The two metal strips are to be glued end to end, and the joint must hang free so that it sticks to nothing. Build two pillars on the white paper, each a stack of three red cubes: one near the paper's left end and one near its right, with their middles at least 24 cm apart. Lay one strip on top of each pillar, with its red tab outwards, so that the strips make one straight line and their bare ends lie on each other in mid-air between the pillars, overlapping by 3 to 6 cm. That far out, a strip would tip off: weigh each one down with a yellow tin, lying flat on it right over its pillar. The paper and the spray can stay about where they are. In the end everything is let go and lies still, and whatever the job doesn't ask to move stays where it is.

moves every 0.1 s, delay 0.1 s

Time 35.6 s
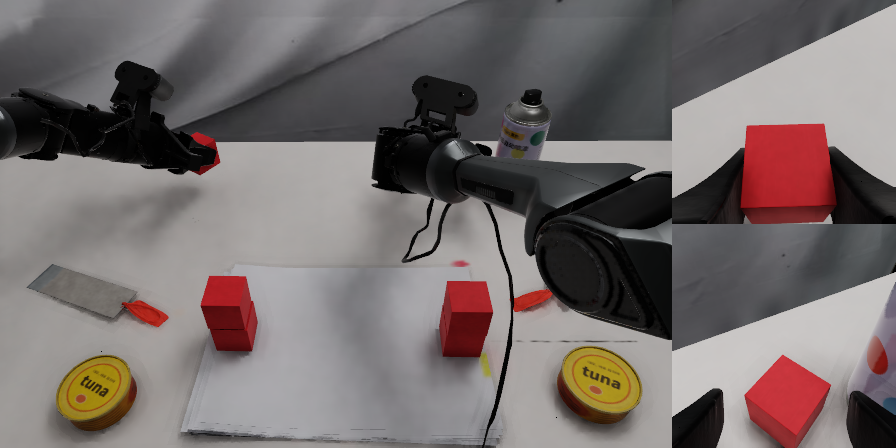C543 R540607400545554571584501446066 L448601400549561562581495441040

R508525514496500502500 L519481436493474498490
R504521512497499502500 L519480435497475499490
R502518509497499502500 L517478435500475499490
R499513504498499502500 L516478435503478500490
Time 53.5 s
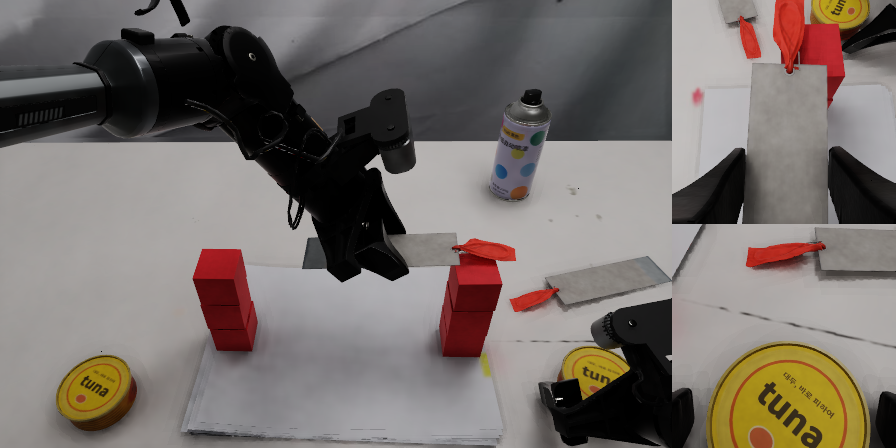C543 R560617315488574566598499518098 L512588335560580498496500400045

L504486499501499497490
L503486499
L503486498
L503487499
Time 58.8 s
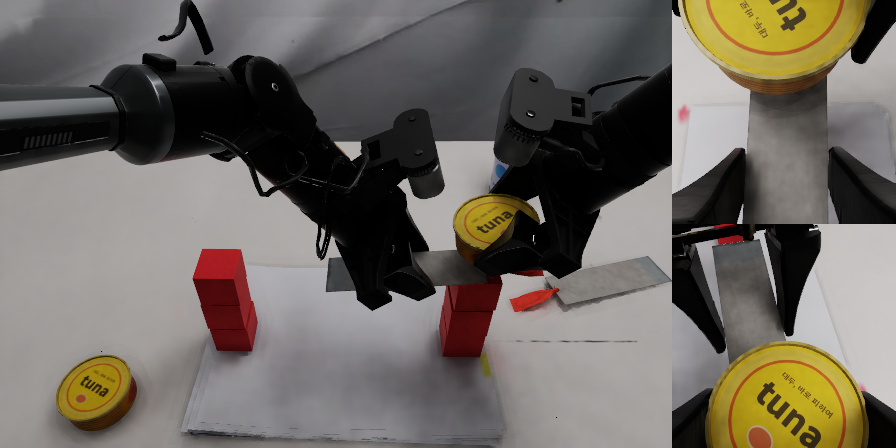C543 R531579331448583521531495595072 L518590330562579501499502400045

R493494495499498502490
R494495496
R496496497
R498497499
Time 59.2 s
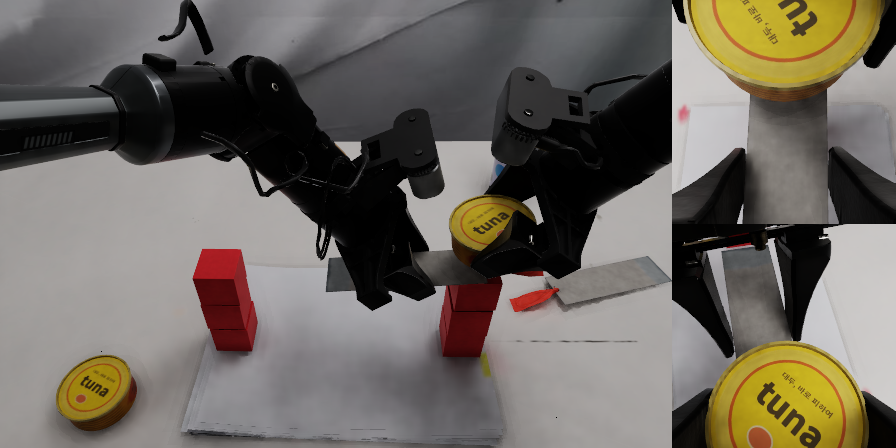C543 R530578330447583519529496596072 L518590330562579501499502400045

R499498499
R500498500
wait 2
R500502500
R499505500
R499510500
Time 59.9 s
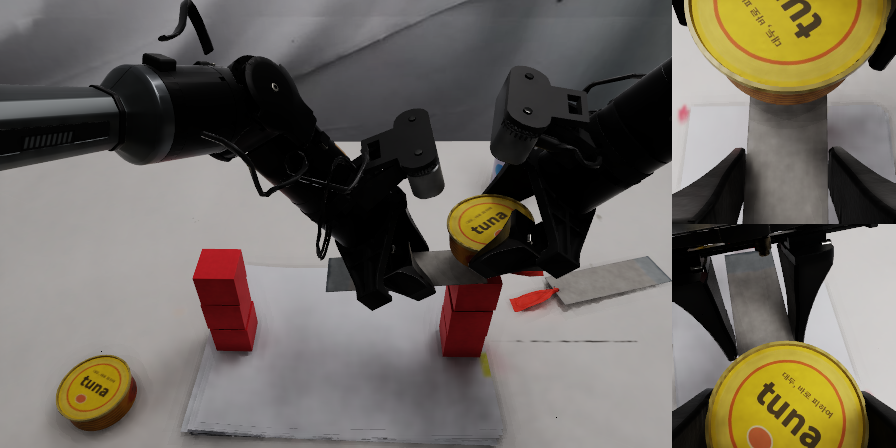C543 R529578330446582519529496596072 L518590330562579501499502400045

R499516499
R500516500
R500515501
R500512502
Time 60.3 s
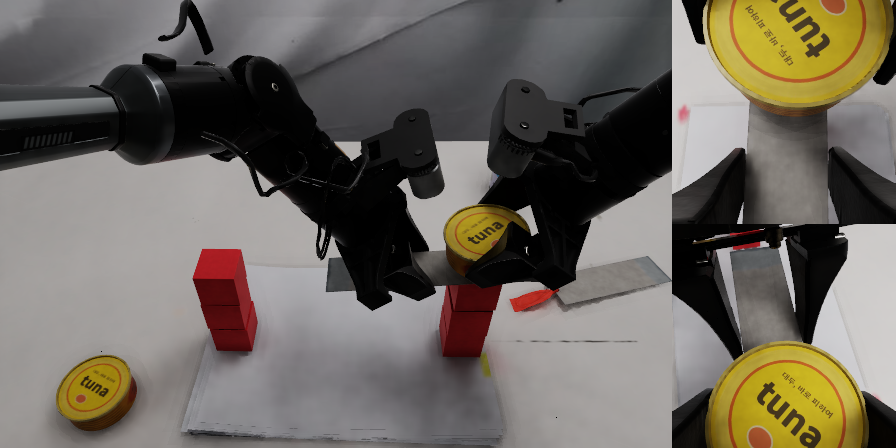C543 R529580329446582519528496596072 L518590330562579501499502400045

R501510502
R501508502
R501508501
R502508501
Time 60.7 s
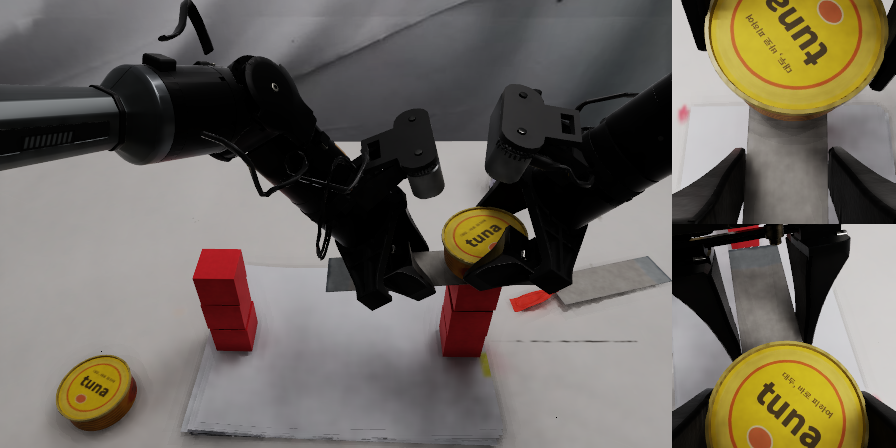C543 R528581329446582519528496596072 L518590330562579501499502400045

R502508501
R501506501
R501503501
hold
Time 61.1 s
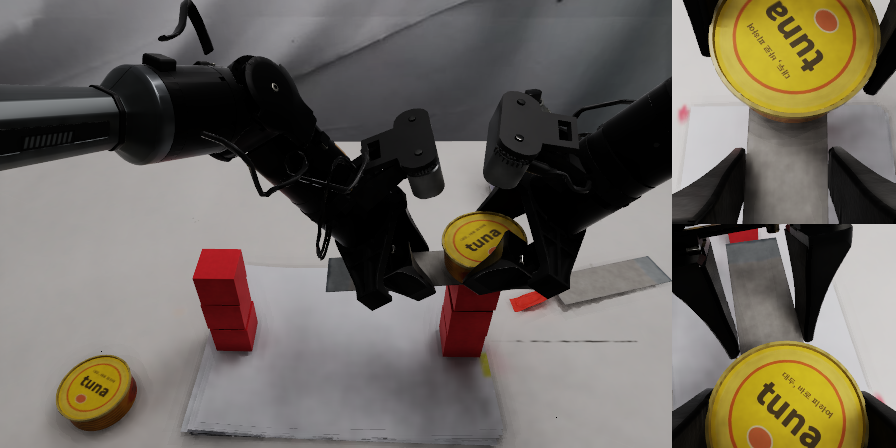C543 R529582330446582519528496596072 L518590330562579501499502400045

hold
hold
R500501500500500500523 L500500500500500500540
R500501500500500500523 L500500499500500500540
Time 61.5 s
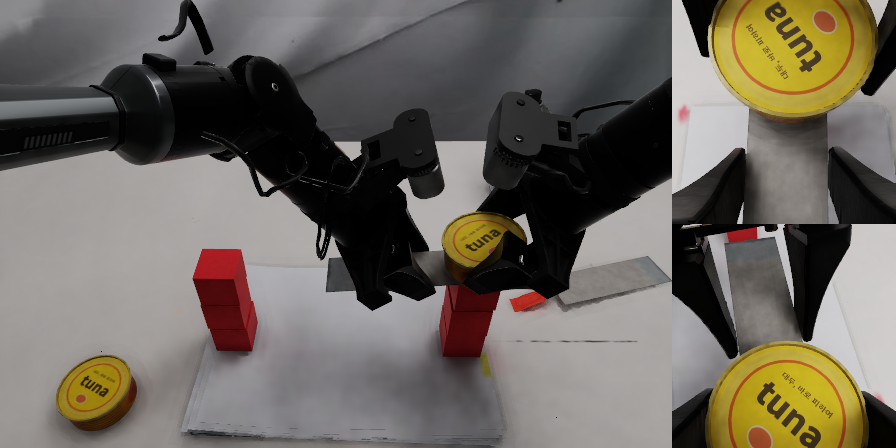C543 R529582330446582519528496596073 L518590330562579501499502400048

R500500500500500500519 L500500500500500500540
L501499500500500500526
L501498501500500500511
L501498501
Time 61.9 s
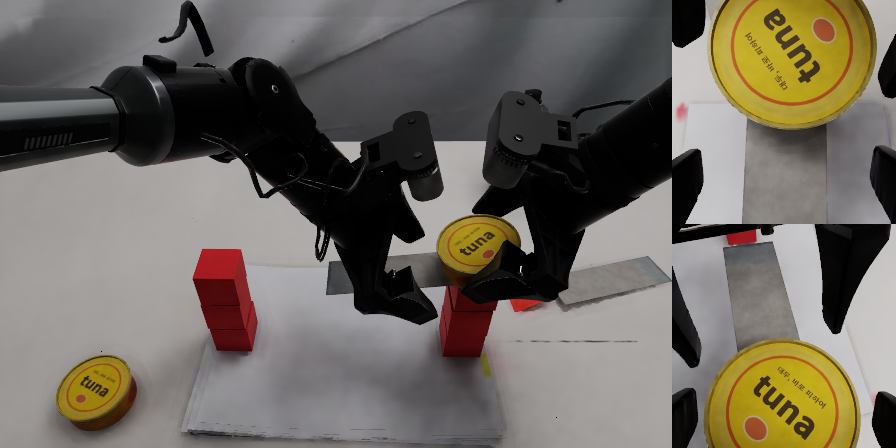C543 R529582330446582519529496596094 L517590330561579500499501400095

L501498500
L501498500
L501498500
R505495498 L496488500
R510489497 L491479500
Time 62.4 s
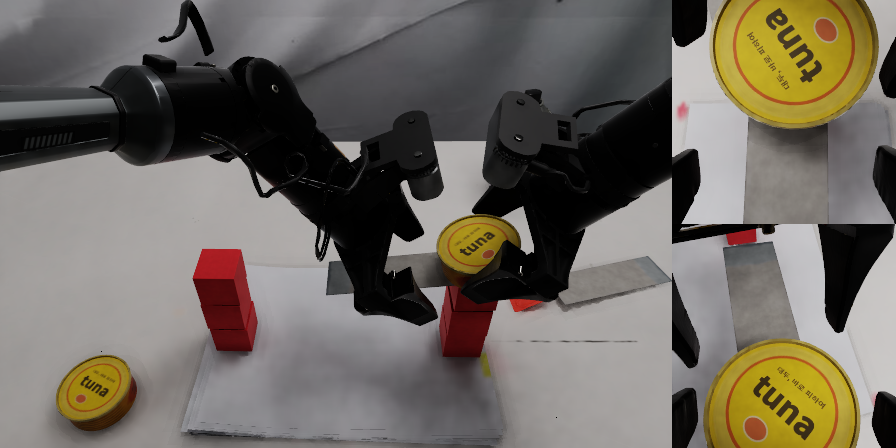C543 R529582330446582519529496596094 L517590330561579501499502400097

R516481494 L482470497500498500500
R521472493 L473465495500495501500
R525470493 L462477488501487504500
R526471493 L454493480501481507500
